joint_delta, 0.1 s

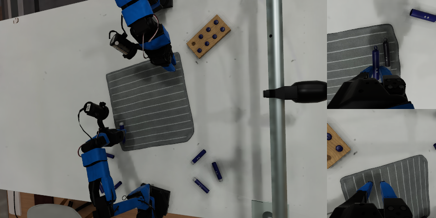R joints -18 -18 30 53 -15, -81 -93 94, -16 41 -90, -3 91 42, 14. L joints -34 15 0 70 71, 108 99 53, 4 -7 -100, 100 8 3, 12. Camera -263 -25 665, 34 7 -94, -94 -1 -34

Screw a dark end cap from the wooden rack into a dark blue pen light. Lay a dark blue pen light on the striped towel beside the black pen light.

R481521485521543501 L488557498481547488
